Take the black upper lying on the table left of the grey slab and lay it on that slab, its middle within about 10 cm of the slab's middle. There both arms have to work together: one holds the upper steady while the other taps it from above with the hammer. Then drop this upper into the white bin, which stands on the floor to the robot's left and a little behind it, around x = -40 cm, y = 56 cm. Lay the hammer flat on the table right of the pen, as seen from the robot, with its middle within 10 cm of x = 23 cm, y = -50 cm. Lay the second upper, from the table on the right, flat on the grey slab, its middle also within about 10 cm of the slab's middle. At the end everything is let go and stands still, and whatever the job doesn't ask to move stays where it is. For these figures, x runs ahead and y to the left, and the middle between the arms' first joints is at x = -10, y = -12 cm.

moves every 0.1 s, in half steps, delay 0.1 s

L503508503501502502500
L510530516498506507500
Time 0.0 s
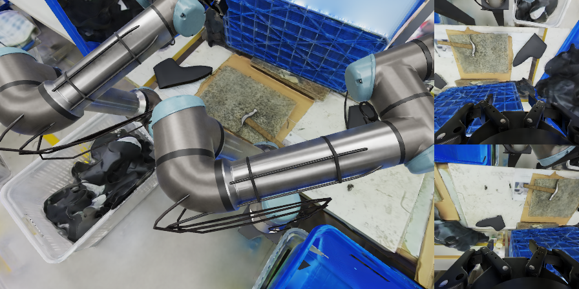C566 R614638354525588540416499555088 L494640435524589539418497557087

L521564534495514514500
L529606556492522523500
L532650574487532530500
L529694587484540535500
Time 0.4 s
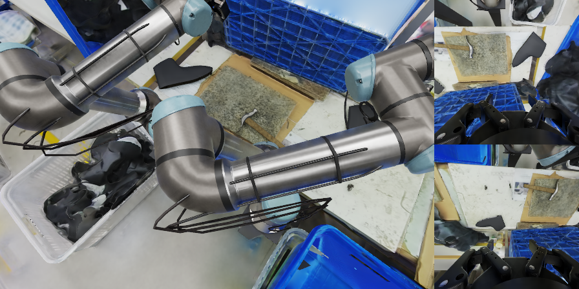C566 R614638354525588540416499555088 L496647439521591536421494561087

L518732592479546539500
L509690572483538529500
L492710566479542530500
L476726558477544529500
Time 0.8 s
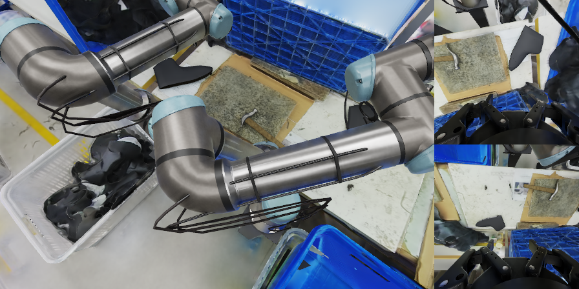C566 R614638354525588540416499555088 L499671449512596527434488574087

L459752550472548528500
L462702537476538521500
L450706523476538519500
L445698512475538515500
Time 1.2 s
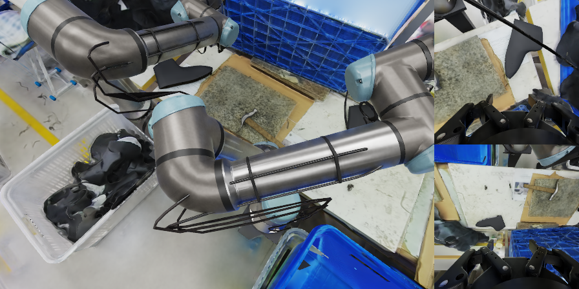C566 R614638354525588540416499555088 L496697456505599515450489586087

L438692502474536513500
L441672495476534510500
L452634492481526507500
L467588492486516504500
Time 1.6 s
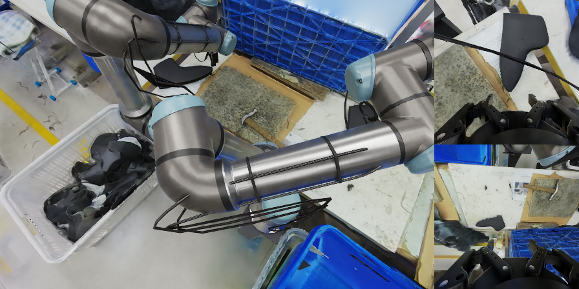C566 R614638354525588540416499555088 L489720456501600505464496593087

L480552495492510502500
L489526497496504501500
L496514499
L498506499
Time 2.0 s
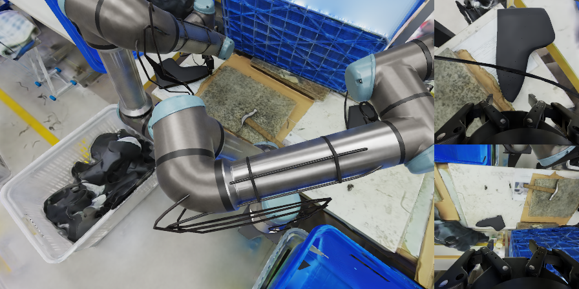C566 R614638354525588540416499555088 L486728456500600500469499595087

hold
hold
R497508505498496501500
R491528519496488501500
R476562541490472503500
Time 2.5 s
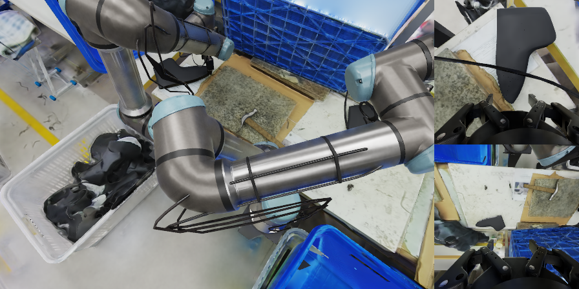C566 R614639355525588540416499555088 L486729455499600500469500595087

R457602565482454503500
R430644589476436504500
R397682605470420504500
R360714613465406501500
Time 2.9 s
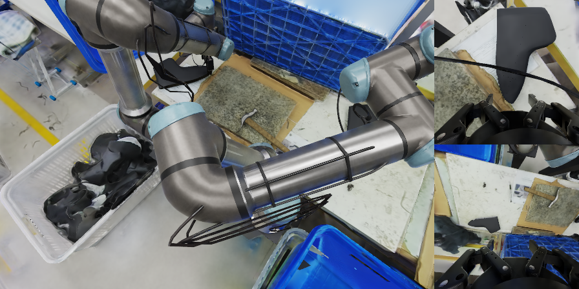C566 R610649361517591538408501540088 L486729455499600500469500595087

R381672589471424501500
R352688582468416498500
R326698568466408496500
R355660548474426496500
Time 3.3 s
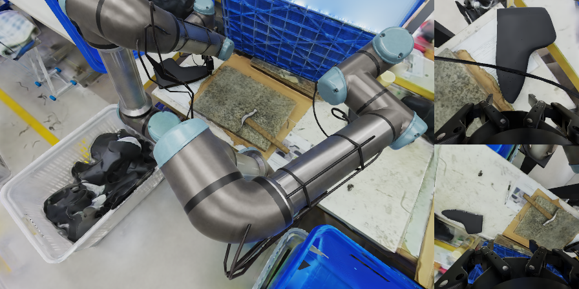C566 R594672374505596529400503505088 L486729455499600500469500595087

R329676534472416495500
R311682514469412494500
R348646505476430494500
R335652487473424493500
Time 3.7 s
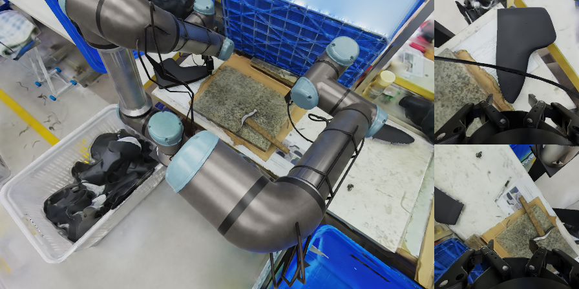C566 R574693379498598518405504470088 L486729455499600500469500595087

R337646470475424492500
R340642457475424490500
R355626451479430491500
R389598457483446492500
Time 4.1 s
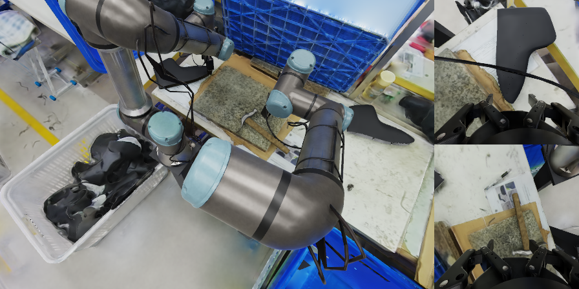C566 R555711377498600506419502442088 L486729455499600500469500595087

R427564467488464495500
R460538480493478498500
R479520489496490499500
R490510494
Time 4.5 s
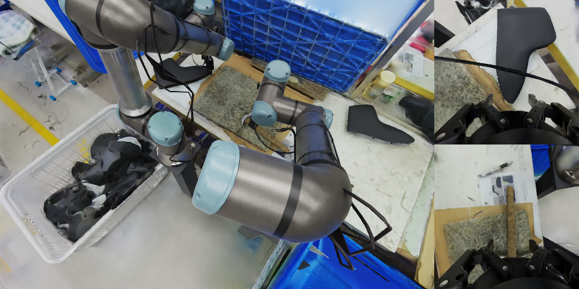C566 R544720372499600501431500428088 L486729455499600500469500595087

R495506497
hold
hold
hold
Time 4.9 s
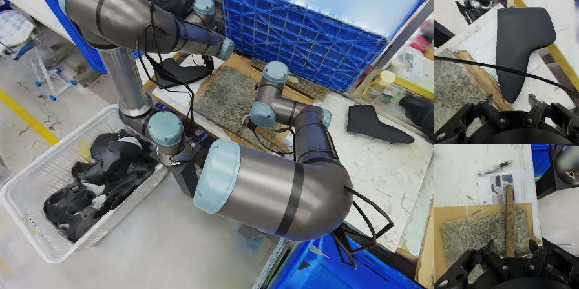C566 R543721372499600500432499427088 L486729455499600500469500595087

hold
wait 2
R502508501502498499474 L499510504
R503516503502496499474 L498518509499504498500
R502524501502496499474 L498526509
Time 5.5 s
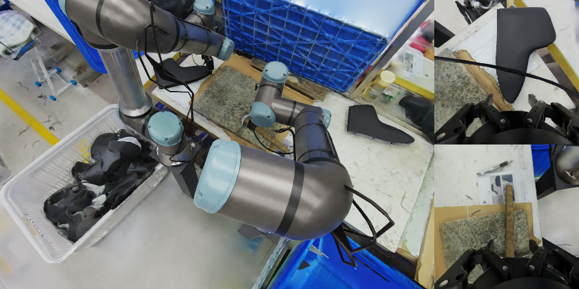C566 R543722372500600500432500427088 L486729456500600500469499595087

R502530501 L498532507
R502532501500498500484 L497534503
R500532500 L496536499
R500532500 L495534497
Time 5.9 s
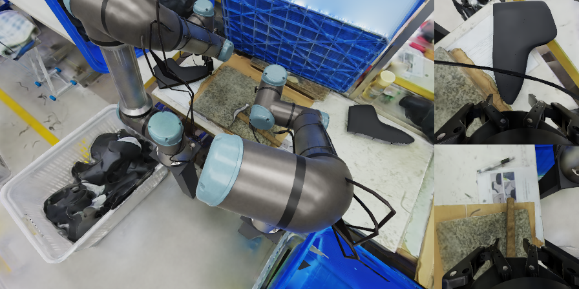C566 R543725372500600500433500426062 L486732457500600500471500596087

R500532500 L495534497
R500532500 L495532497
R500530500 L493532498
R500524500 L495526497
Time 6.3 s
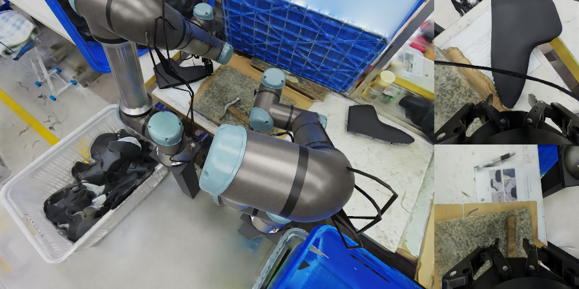C566 R543729372500600500433500426062 L486736457500600500471500596087

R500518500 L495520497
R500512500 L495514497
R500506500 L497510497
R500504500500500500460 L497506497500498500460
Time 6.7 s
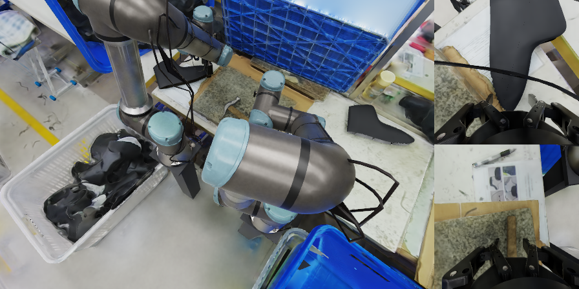C566 R543731372500600500433500426062 L485738457500600500471500596087

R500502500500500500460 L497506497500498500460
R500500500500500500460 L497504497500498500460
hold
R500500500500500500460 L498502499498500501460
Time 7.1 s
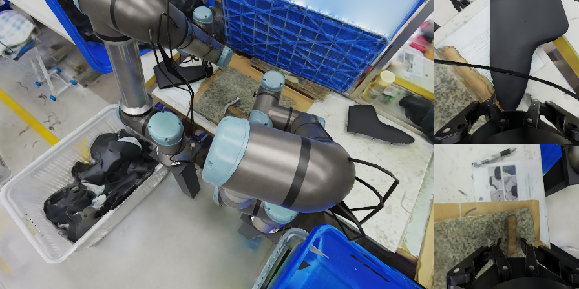C566 R543731372500600500433500426043 L485739456500600501470500595066

R500500500500500500465 L500500500498500501460
R500500500500500500475 L500500500499500502460
R500500500500500500475 L500500500501500502460
R500500500500500500475 L500500500501502502460
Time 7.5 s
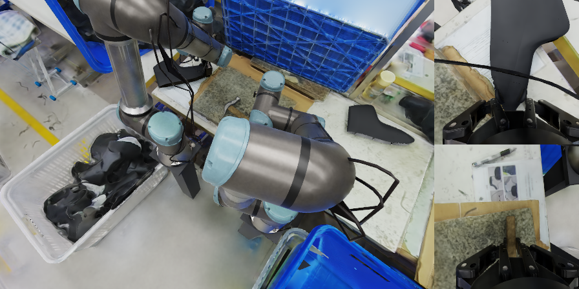C566 R543731372500600500433500426025 L485739456500600500470500595055

hold
hold
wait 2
R506474498497516503490 L499450498
R511450495493532506490 L499402496
